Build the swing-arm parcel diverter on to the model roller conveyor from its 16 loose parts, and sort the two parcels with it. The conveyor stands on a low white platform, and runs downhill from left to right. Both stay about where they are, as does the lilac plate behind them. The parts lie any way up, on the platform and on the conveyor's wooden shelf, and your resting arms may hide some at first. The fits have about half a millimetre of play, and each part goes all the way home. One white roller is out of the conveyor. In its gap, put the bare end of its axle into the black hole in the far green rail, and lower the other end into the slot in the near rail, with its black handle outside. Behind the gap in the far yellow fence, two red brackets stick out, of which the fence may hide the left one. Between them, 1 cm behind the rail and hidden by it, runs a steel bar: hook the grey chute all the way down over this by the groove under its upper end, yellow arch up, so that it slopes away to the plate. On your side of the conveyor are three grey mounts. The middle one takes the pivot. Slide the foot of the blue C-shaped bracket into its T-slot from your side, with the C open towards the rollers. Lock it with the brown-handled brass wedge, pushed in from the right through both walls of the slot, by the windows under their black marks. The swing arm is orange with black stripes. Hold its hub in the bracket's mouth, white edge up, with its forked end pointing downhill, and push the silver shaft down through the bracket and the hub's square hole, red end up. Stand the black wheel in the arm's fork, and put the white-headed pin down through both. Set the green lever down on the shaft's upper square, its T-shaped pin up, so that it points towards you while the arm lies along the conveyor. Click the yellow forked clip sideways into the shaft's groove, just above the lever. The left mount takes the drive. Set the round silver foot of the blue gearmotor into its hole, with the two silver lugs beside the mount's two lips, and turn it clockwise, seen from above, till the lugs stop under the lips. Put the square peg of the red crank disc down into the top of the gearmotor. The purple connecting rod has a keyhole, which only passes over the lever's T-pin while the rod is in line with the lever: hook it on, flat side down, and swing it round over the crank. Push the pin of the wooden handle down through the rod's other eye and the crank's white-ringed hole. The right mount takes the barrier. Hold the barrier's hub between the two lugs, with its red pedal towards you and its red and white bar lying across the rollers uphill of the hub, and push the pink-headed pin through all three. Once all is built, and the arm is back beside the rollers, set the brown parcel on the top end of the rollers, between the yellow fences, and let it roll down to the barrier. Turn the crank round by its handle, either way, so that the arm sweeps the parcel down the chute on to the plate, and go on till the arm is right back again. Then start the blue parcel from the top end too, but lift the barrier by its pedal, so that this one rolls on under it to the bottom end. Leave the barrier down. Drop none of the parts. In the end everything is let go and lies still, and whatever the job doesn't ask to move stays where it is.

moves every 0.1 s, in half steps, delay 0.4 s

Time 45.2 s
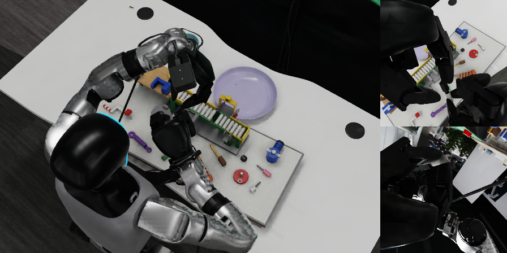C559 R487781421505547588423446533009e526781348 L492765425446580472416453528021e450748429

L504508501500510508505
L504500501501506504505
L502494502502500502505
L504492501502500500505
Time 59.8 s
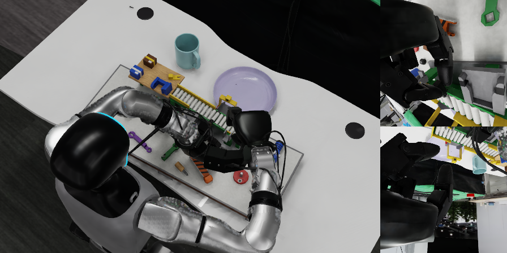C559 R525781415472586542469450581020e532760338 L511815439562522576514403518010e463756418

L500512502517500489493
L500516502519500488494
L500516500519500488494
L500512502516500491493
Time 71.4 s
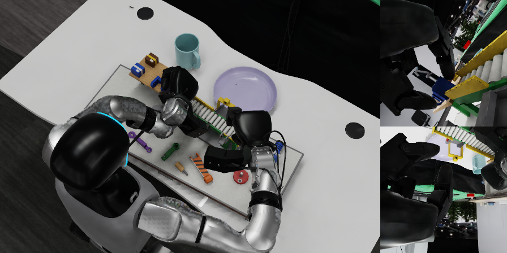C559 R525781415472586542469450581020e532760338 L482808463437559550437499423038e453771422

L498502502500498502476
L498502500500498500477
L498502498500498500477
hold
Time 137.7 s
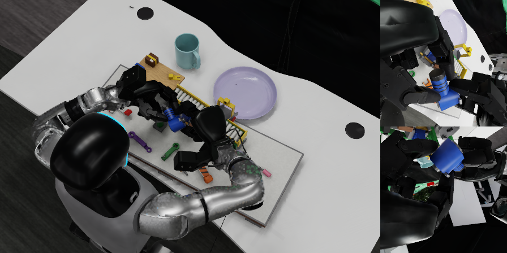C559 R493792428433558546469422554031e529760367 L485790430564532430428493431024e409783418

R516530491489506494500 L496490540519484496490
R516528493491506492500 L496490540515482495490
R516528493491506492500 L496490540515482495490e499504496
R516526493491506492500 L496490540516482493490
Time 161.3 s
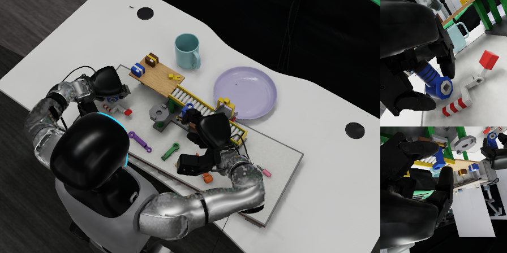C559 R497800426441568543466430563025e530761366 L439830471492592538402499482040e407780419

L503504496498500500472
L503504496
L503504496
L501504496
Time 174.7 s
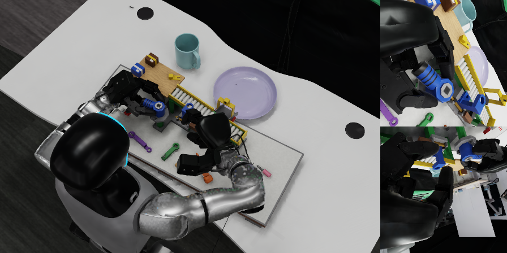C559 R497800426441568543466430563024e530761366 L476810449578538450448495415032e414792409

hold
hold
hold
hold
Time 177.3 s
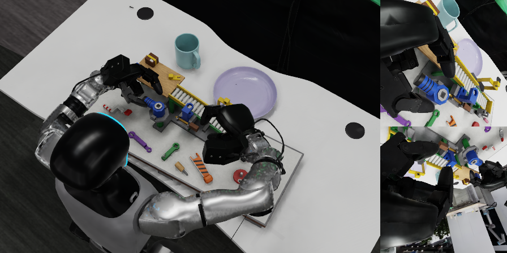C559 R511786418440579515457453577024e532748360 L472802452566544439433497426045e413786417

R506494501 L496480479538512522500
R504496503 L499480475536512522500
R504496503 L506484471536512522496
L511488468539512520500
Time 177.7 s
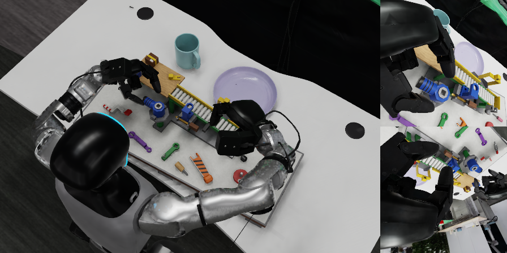C559 R516781414440580500453465581024e532745360 L470798450554564446426505433045e409783418

L520496465539512520500
L524500464541512519500
L533510462541510519500
L537516459541510521500
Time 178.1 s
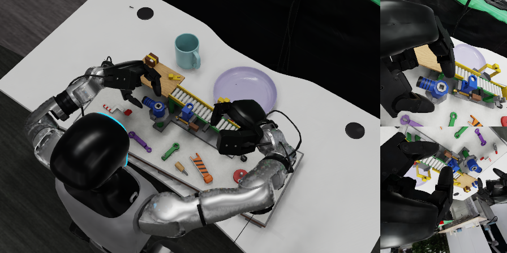C559 R516781414440580500453465581024e532745360 L471795444541580457419509441045e406780419

L546526458539510520500
L548534457539510520500
L530528476528504514500
L531530478526504512495
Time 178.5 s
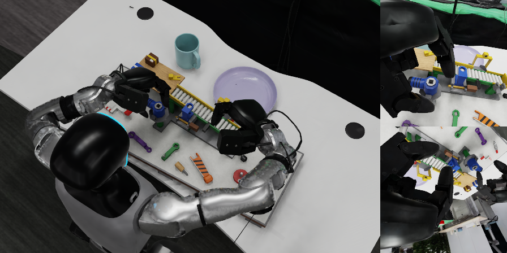C559 R516780415439580501454464581024e532745360 L477795436527592474413512452045e409779421

L540536474528504512495
L540532476527506510500
L535540481530504514500
L541544478532504515500
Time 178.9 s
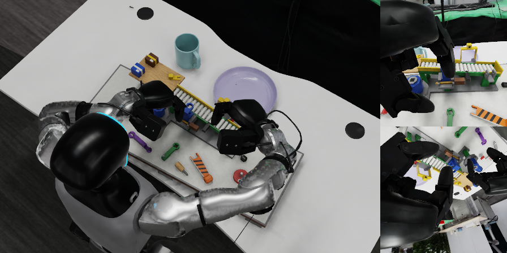C559 R516780415439580501454464581024e532745360 L484800429517598488409511460045e418779424

L541538478528504512500
L537544481530504512500
L541548482532506513500
L539540482529506510500
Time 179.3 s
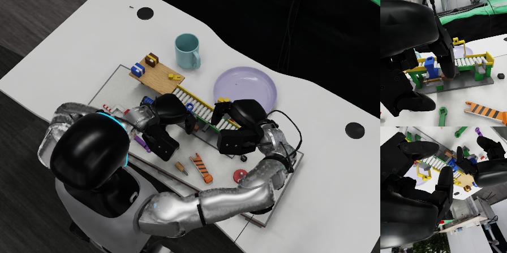C559 R516780415439580501454464581024e532745360 L492806423510600500406509467042e427781424

L530536492529504508500
L528530494527506506500
L528526492525508505500
L524520495523506505500
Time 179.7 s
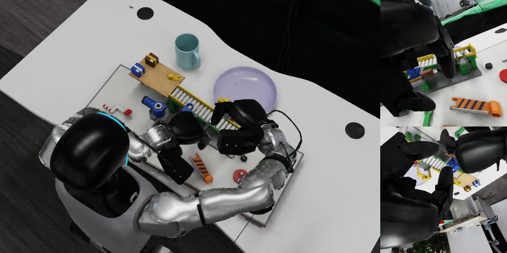C559 R516780415439580501454464581024e532745360 L500815417500599516403505474042e440783421

L516510499516504501500
L514508501516504501500
L513508499516504501500
L515510497518506502500
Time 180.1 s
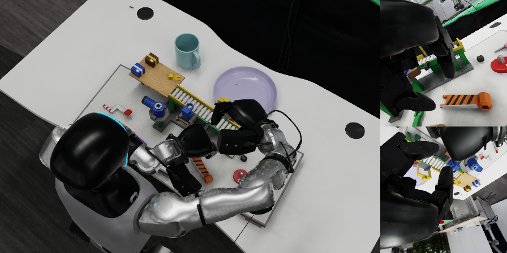C559 R516780415439580501454464581024e532745360 L503821415496596527403502477042e445784417

L513508499518506502500
L513508497518506502500
L513506497518506502500
L513502499514506501500
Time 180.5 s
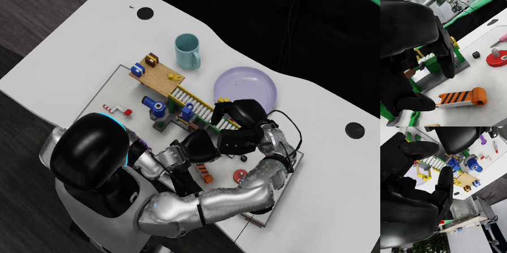C559 R516780415439580501454464581024e532745360 L504824414493594534402500479042e448785415

L510498500509504498500
L508494500505504497500
L509494498505502497500
L507494497505502497500
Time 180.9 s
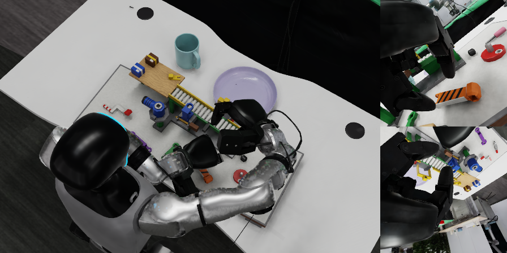C559 R516780415439580501454464581024e532745360 L505826414490591541402498482042e450785412

L506494499505502497500
L504494501
L504496501
hold
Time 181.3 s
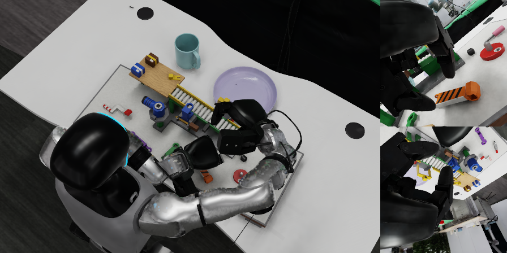C559 R516780415439580501454464581024e532745360 L506826414490590542402498483042e451785412

hold
hold
hold
L502508490500502498494
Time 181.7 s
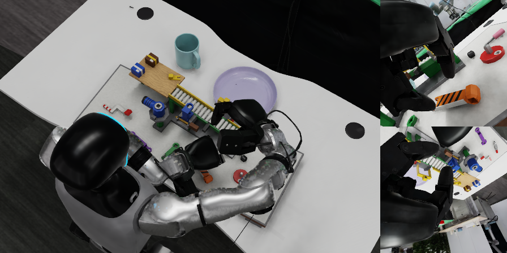C559 R516780415439580501454464581024e532745360 L506826414492590544401499483042e451785412

L504516482500502498494
L503514486
L499516494
L499518494
L499516494502502500500
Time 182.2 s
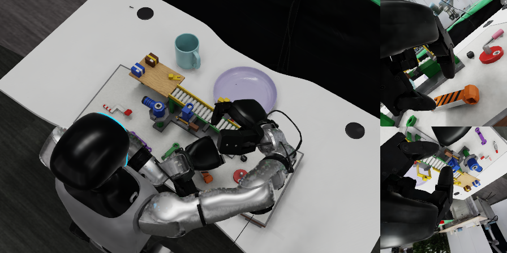C559 R516780415439580501454464581024e532745360 L507826413492590544401499484039e451786411

L499516496
L498518500
L496516497
L496510497
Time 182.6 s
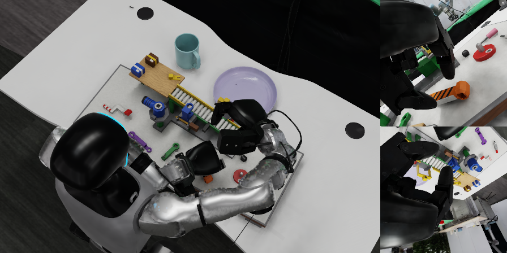C559 R516780415439580501454464581024e532745360 L507829411493589545401500484037e452787408

L499506496
L499504496
L496506497
L496504497
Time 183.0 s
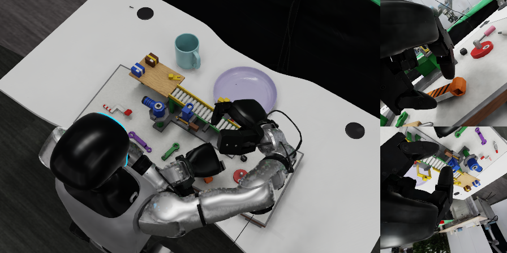C559 R516780415439580501454464581024e532745360 L507830412494588546401501485037e451788407

hold
hold
hold
hold
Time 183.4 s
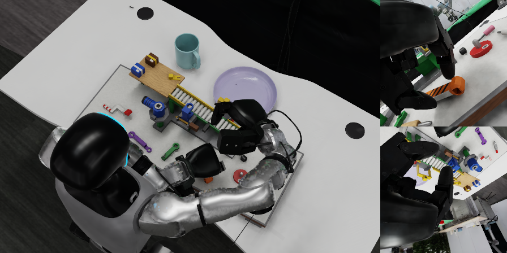C559 R516780415439580501454464581024e532745360 L507831411493589546401500485037e451788407

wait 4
L500504502492500500500
L499508504484500499500
L500508502482500498490
L502506498484500497490
L504502499490500498467
L502500498494502499472
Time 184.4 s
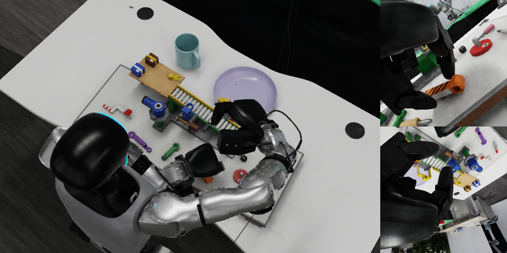C559 R516780415439580501454464581024e532745360 L507832412493590543401500485037e451789407

L502500498498502500482
L502498498500502500482
L502498498500500500482
hold
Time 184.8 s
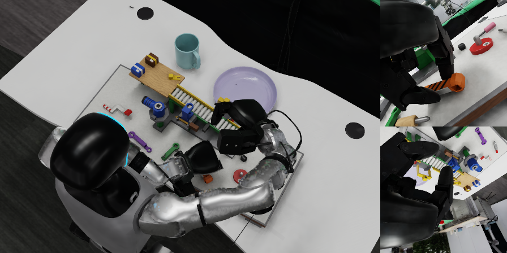C559 R516780415439580501454464581024e532745360 L507833412494593535401499484022e449789408

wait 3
L500490500
L500482502
L500464500
L500452500
L498454500509514496490
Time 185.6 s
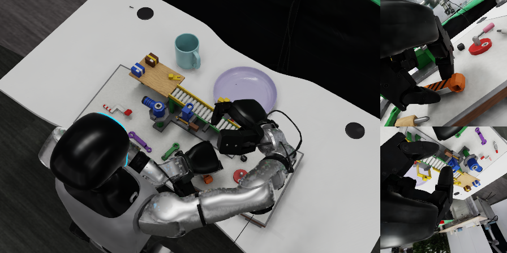C559 R516780415439580501454464581024e532745360 L507832412493593535401499484022e449788409

L496460499518526492490
L492460500522534490490
L492454498525538489490
L488446499524540491490
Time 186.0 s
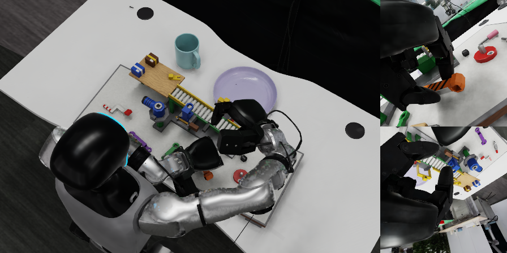C559 R516780415439580501454464581024e532745360 L507825412495593536401500486022e449786413

L484440501524540491490
L481436502522540492490
L479434502522538492490
L479432504524538493490
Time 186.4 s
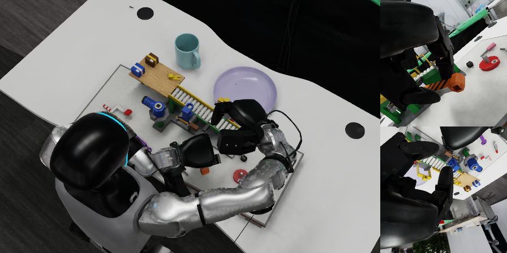C559 R516780415439580501454464581024e532745360 L505818414508587549400505508022e445781420

L479430504524540495490
L478432506523540497490
L476434505523540499490
L476440507522538501490
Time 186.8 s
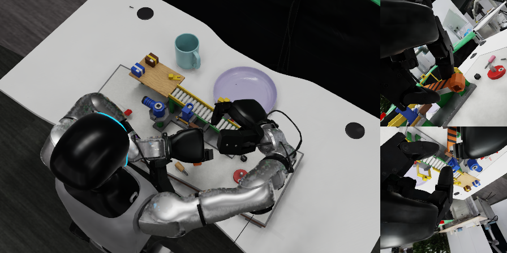C559 R516780415439580501454464581024e532745360 L501807416523578558405505530022e439771428

L478440508522538501490
L480446510522538503490
L481450512522536505490
L483456513523536509490
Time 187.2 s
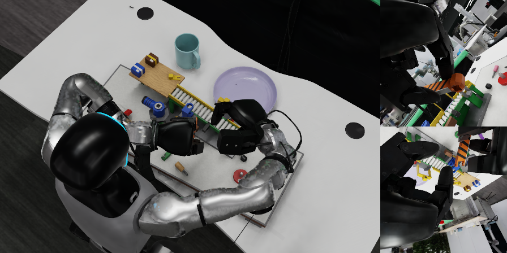C559 R516780415439580501454464581024e532745360 L497797419536569563413500550022e432761432

L485462515523534509490
L488470518522534511490
L489476522524530511490
L493482525524530513490
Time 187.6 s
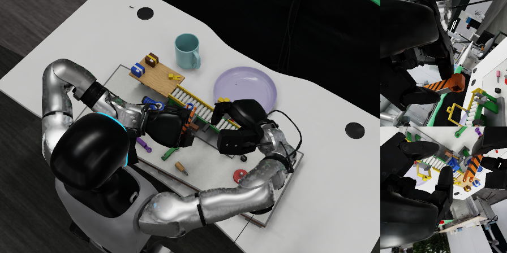C559 R516780415439580501454464581024e532745360 L493785422551558563429487569022e423747433

L496486528526528514490
L500494529527526516490
L502500529527524516490
L506508528527524518490
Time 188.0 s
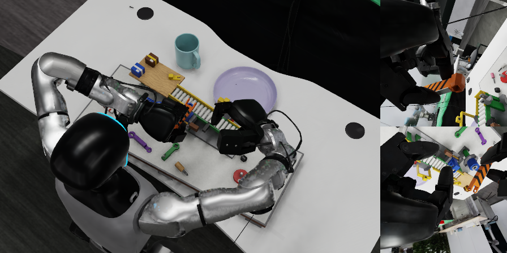C559 R516780415439580501454464581024e532745360 L491781424561553559448471580021e420740431

L510512529528522520490
L514518530530518521490
L518522530530516521490
L521528529530514523490
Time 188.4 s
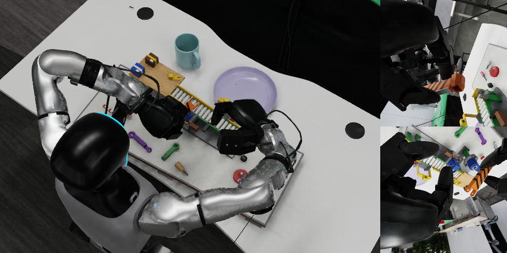C559 R516780415439580501454464581024e532745360 L492781427566550555467453582021e423737431

L522528529530512525490
L522528529530508525490
L519524528526504520490
L515516528521500515490
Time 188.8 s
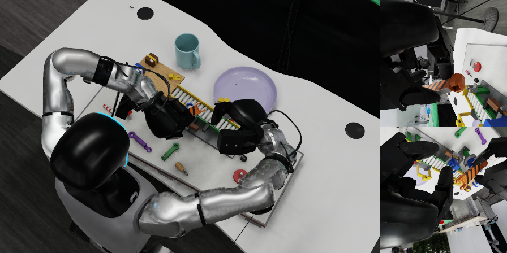C559 R516780415439580501454464581024e532745360 L494786428567550554485437577021e430736431

L513510525520498512490
L512508521518498512490
L510506520518496512490
L510504520516496512490
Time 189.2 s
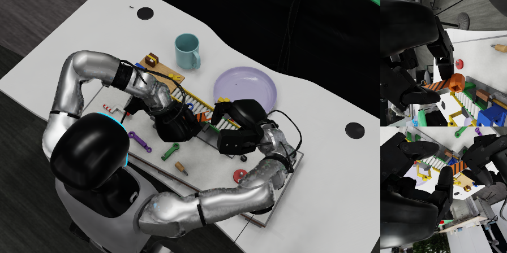C559 R516780415439580501454464581024e532745360 L498793430564552556505424565021e441736429

L508498520511494506490
L508500520516494512490
L508502520523494519490
L506500518521492517490
